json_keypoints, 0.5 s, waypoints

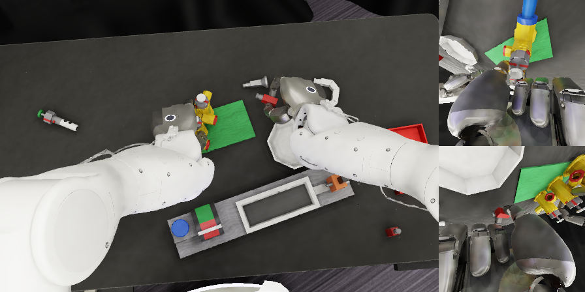R 568 -141 45, 19 37 -91, -86 50 3, 12, tips -45 -88 195, -44 -107 194, -28 -76 99, -8 -78 92, 10 -84 81. L 515 33 71, 10 -16 -98, 91 41 2, 29, tips -44 81 199, -43 121 200, -19 77 101, 2 79 94, 19 86 84. Camera 241 7 956, 25 -2 -97, -10 -100 0
{"right": {"points": [545.7, -185.8, 154.4, 582.0, -149.3, 44.8, 554.0, -133.1, 45.7], "thumb": [-45.2, -88.3, 194.6], "index": [-43.8, -107.5, 194.4], "middle": [-27.8, -76.2, 99.2], "ring": [-7.8, -78.0, 92.4], "little": [10.2, -84.1, 81.3]}, "left": {"points": [503.1, 51.9, 188.5, 537.0, 42.9, 71.1, 492.3, 22.5, 70.1], "thumb": [-43.6, 81.0, 198.7], "index": [-43.2, 121.3, 200.1], "middle": [-18.6, 77.5, 101.1], "ring": [1.5, 79.4, 94.4], "little": [19.5, 85.8, 83.7]}}

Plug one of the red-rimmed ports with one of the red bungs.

{"right": {"points": [497.3, -92.9, 156.8, 522.9, -55.8, 45.1, 504.4, -48.1, 45.2]}, "left": {"points": [503.1, 51.8, 188.5, 523.7, 36.6, 70.8, 505.5, 28.3, 70.4], "thumb": [-43.8, 80.6, 198.9], "index": [-43.1, 121.0, 200.0]}}
